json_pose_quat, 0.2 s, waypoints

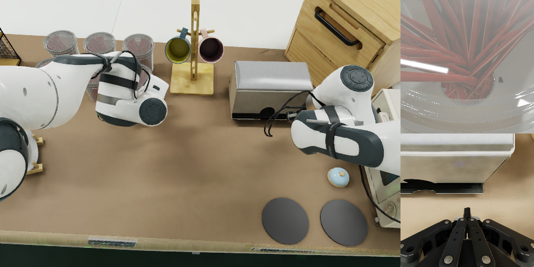R 547 -320 70, 30 1 -95, 4 -100 0, 0. L 656 210 13, 65 28 -70, 39 -92 0, 83. Camera 2 6 857, 53 -1 -85, 3 -100 4
{"right": {"position": [0.547, -0.320, 0.070], "rotation": [0.004, -0.988, -0.020, -0.153], "gripper": 0.000}, "left": {"position": [0.656, 0.210, 0.013], "rotation": [0.075, -0.904, -0.186, -0.377], "gripper": 0.083}}

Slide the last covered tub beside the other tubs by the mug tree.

{"right": {"position": [0.547, -0.320, 0.069]}, "left": {"position": [0.664, 0.209, 0.012], "rotation": [0.079, -0.905, -0.182, -0.376], "gripper": 0.045}}
